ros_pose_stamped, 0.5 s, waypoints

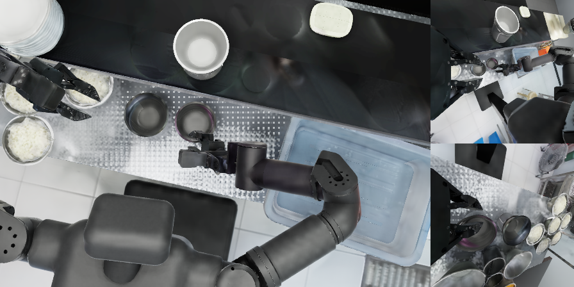R 308 -44 113, 23 52 -82, 95 7 31, 35. L 303 170 556, -8 -50 -86, -94 32 -10, 35. Camera 198 -137 1509, 9 1 -100, 21 -98 0
right_pose: {position: {x: 0.3084, y: -0.0441, z: 0.1127}, orientation: {x: -0.618, y: -0.728, z: -0.285, w: 0.084}}
right_gripper: {position: 0.0354}
left_pose: {position: {x: 0.3032, y: 0.1705, z: 0.5564}, orientation: {x: 0.551, y: -0.792, z: 0.190, w: 0.183}}
left_gripper: {position: 0.0355}

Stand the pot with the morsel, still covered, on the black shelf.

right_pose: {position: {x: 0.3086, y: -0.0436, z: 0.1133}, orientation: {x: -0.619, y: -0.728, z: -0.283, w: 0.087}}
right_gripper: {position: 0.0000}
left_pose: {position: {x: 0.3033, y: 0.1705, z: 0.5565}, orientation: {x: 0.551, y: -0.792, z: 0.190, w: 0.182}}
left_gripper: {position: 0.0358}
